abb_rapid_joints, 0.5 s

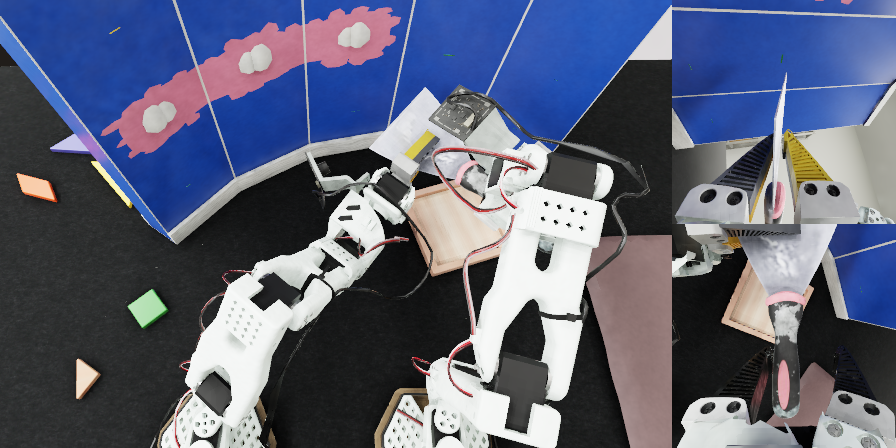R joints 15 -15 -5 87 -24, 212 -180 174, 39 -10 -91, 67 -65 36, 41. L joints 34 35 15 -65 0, 270 -112 170, 74 -62 28, -25 13 96, 2. Camera -12 3 573, 42 -3 -91, -1 -100 2
T_ROB_R: MoveAbsJ [14.7,-15.5,-4.9,87.0,-24.1], vmax, fine, tool0;
T_ROB_R: g_MoveTo 41.4;
T_ROB_L: MoveAbsJ [34.2,34.8,14.7,-65.3,-0.1], vmax, fine, tool0;
T_ROB_L: g_MoveTo 1.9;

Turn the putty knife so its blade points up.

T_ROB_R: MoveAbsJ [14.8,-23.6,-0.7,86.0,-15.0], vmax, fine, tool0;
T_ROB_R: g_MoveTo 41.8;
T_ROB_L: MoveAbsJ [34.2,34.5,14.3,-65.5,0.0], vmax, fine, tool0;
T_ROB_L: g_MoveTo 0.0;
